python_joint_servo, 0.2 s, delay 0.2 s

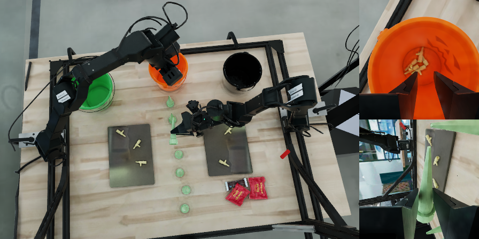R joints -6 111 35 59 -16 88, 5 1 101, -17 95 -27, 1 -27 -96, 17. L joints 30 131 123 -62 0 0, 255 1 129, 15 -29 -95, -88 -48 0, 20. Camera -194 -6 1035, 25 -2 -97, -11 -99 -1
right.servo_j([-0.111, 1.929, 0.609, 1.027, -0.285, 1.534])
right.gripper.move(0.017)
left.servo_j([0.523, 2.293, 2.139, -1.084, 0.007, 0.007])
left.gripper.move(0.020)

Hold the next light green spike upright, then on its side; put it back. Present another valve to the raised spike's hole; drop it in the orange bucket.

right.gripper.move(0.000)
left.servo_j([0.522, 2.269, 2.116, -1.068, 0.005, 0.006])
left.gripper.move(0.021)
